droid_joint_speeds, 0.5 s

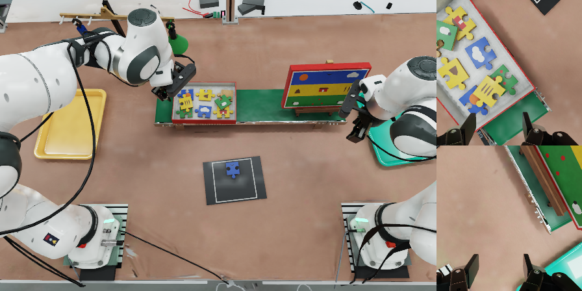R joints 52 -43 -31 -163 -26 122 -16, 291 -405 213, 0 0 -100, 86 -50 0, 61. L joints -31 4 -3 -124 -2 129 96, 454 215 210, -1 -3 -100, -79 61 -1, 62. Camera -39 29 1042, 32 3 -95, -1 -100 -3

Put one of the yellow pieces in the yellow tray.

[0.04, -0.01, -0.04, 0.00, -0.03, -0.01, 0.03, 0.31, 0.00, 0.10, -0.04, 0.13, 0.01, -0.03, 0.67, 0.31]
